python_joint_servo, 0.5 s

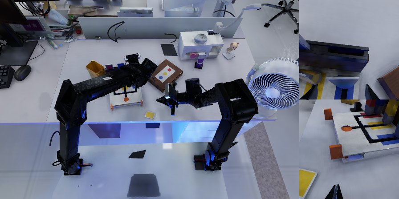R joints 11 103 36 23 -62 -43, 296 -84 54, 12 93 -34, 99 -13 1, 0. L joints -45 116 93 -36 -41 -48, 419 37 116, 70 18 -69, 25 -97 0, 51. Camera -121 -16 832, 48 -2 -88, -3 -100 1
right.servo_j([0.194, 1.793, 0.628, 0.400, -1.090, -0.754])
right.gripper.move(0.000)
left.servo_j([-0.788, 2.026, 1.620, -0.628, -0.713, -0.839])
left.gripper.move(0.051)

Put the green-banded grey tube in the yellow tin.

left.servo_j([-0.761, 2.067, 1.625, -0.574, -0.690, -0.811])
left.gripper.move(0.049)
